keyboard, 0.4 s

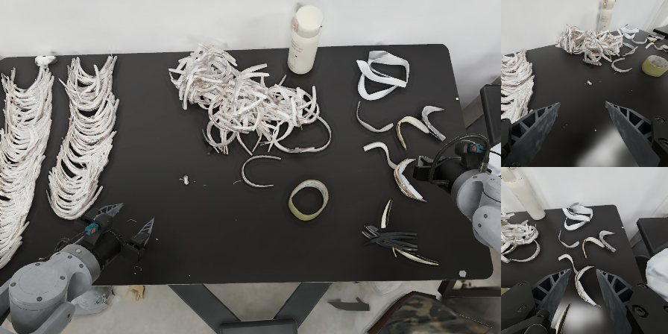R 377 790 294, -3 77 64, 100 6 -1, 38. L -235 812 176, 33 65 68, 90 -1 -43, 72. Camera 925, 0 94 33, 100 0 0

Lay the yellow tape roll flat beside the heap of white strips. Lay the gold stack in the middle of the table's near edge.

R> a5 f10 w14 k2 e5 j1 x3 L> d45 f4 w4 k3 e1 j2 x10
